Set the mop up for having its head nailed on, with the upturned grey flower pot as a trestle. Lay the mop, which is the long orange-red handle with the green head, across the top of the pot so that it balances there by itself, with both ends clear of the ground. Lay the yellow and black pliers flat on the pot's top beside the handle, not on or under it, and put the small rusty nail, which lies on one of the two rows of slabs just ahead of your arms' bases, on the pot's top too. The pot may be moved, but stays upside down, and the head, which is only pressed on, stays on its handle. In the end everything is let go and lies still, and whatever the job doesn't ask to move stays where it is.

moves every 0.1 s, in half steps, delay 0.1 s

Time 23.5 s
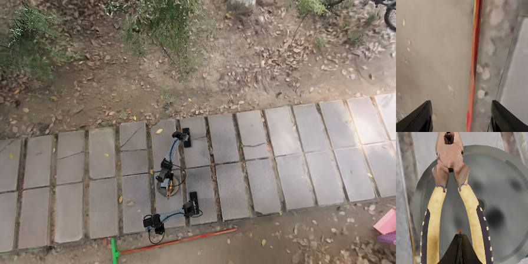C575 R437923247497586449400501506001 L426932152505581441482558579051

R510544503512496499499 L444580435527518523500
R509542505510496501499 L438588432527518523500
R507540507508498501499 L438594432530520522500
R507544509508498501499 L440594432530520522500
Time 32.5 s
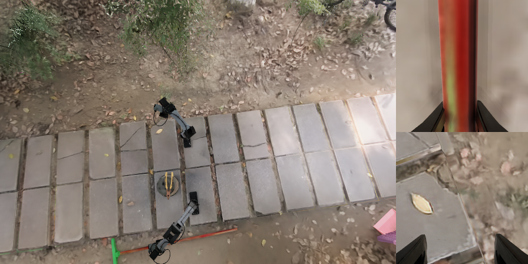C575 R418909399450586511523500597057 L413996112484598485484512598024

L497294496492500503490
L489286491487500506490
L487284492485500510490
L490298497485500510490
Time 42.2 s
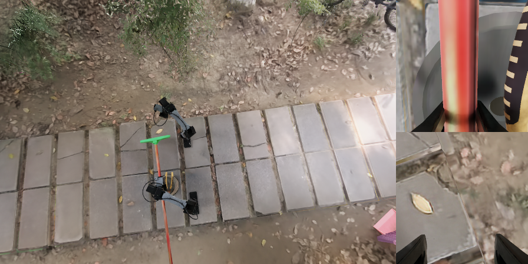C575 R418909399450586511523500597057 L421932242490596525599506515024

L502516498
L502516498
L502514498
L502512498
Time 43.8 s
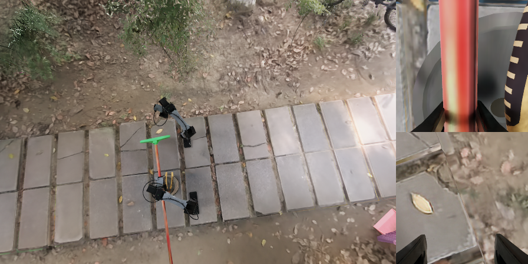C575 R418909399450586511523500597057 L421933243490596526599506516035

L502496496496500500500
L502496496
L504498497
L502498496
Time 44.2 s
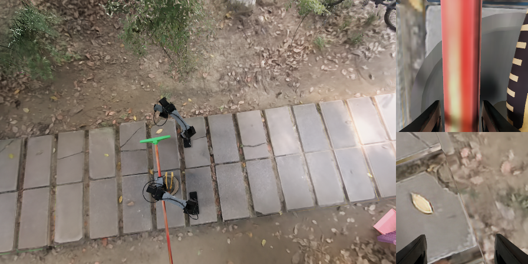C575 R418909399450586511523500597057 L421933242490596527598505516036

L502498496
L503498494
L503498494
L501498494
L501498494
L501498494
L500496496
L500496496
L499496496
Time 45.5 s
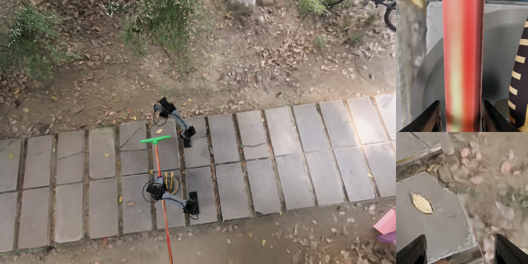C575 R418909399450586511523500597057 L421933242490597524598506516036

hold
hold
L500494502502500502505
L502490502502500502505
L504476502504500502507
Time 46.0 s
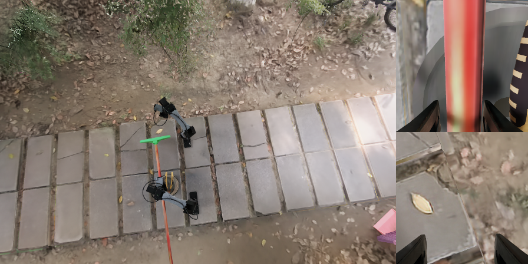C575 R418909399450586511523500597057 L421933242490597524598506516040

L506462503503500504500
L508442499503498508511
L513430494503498510509
L521420476504494517518
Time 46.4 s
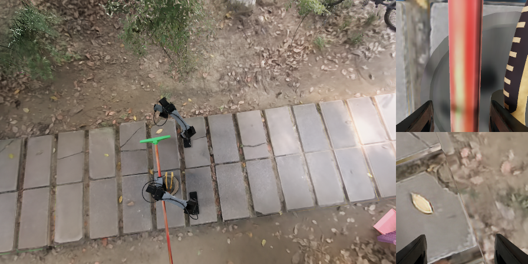C575 R418909399450586511523500597057 L421927241488596523598509517053

L529414461506490521514
L538412440509484527523
L536414424512478534516
L532424421510478533520
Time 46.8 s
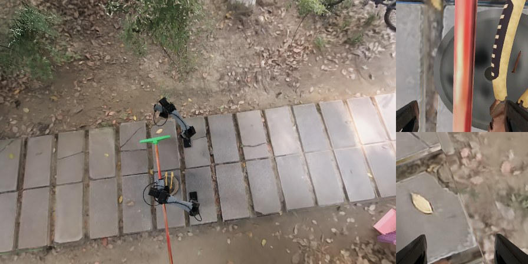C575 R418909399450586511523500597057 L425913234473593526595521524082

L531440429509482529512
L522464450506488519511
L514482465504492513505
L510496487503498506500
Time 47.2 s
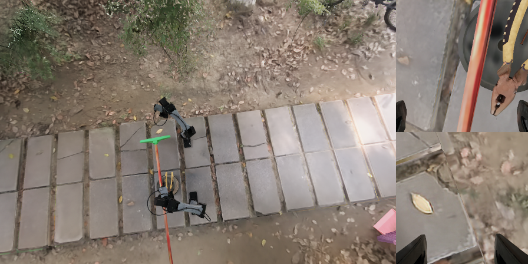C575 R418909399450586511523500597057 L429904223457587524588534534098

L506502499
L503502504
L501502504
L501502504
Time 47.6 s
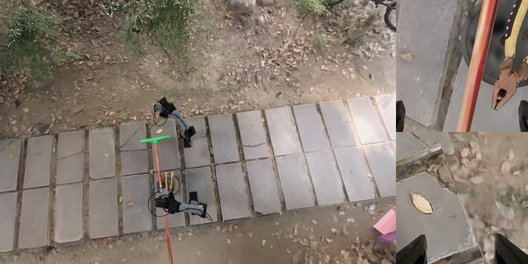C575 R418909399450586511523500597057 L429904222457587524587534535098

L501500504
L500496504
L496494503
L494496503
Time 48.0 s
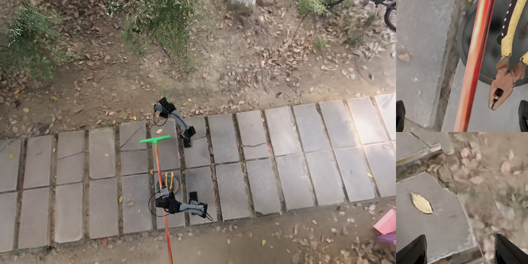C575 R418909399450586511523500597057 L430904223457587525588534534098

L494498501
L496500501
hold
hold
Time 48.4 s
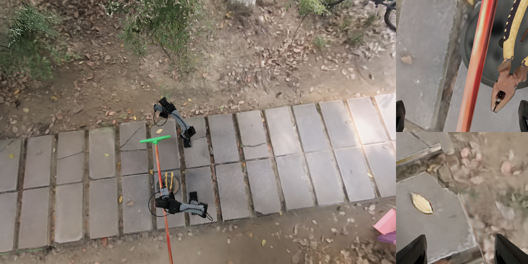C575 R418909399450586511523500597057 L429904223456586526587535534098

hold
hold
hold
hold
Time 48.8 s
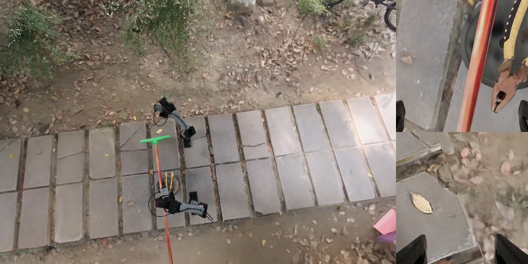C575 R418909399450586511523500597057 L429904223456586526587535534098

hold
hold
hold
hold
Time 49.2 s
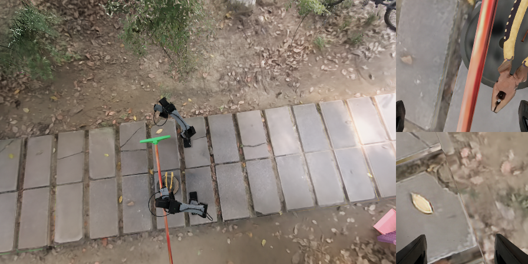C575 R418909399450586511523500597057 L429904223456586526587535534098

hold
hold
hold
hold
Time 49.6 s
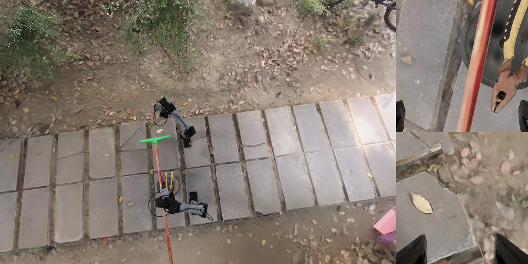C575 R418909399450586511523500597057 L429904223456586526587535534098

done
